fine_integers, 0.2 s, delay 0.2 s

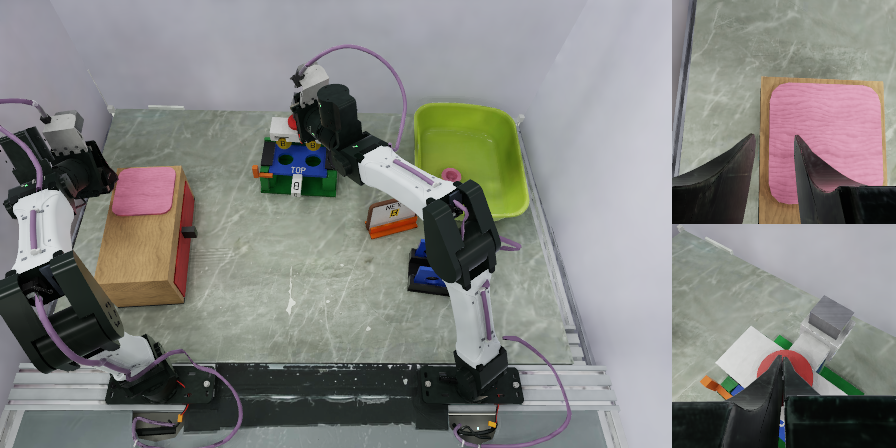R 524 57 222, 80 55 -24, 57 -82 0, 0. L 377 442 186, 82 -2 -58, 7 -99 15, 31. Camera -178 0 946, 51 -3 -86, -1 -100 4
52446,5678,22225,-21186,-6586,-16671,0,37704,44154,18614,26991,2048,13935,3083

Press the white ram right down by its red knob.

52008,5325,18239,-21956,-6808,-15886,0,37697,44151,18607,26999,2046,13949,3002
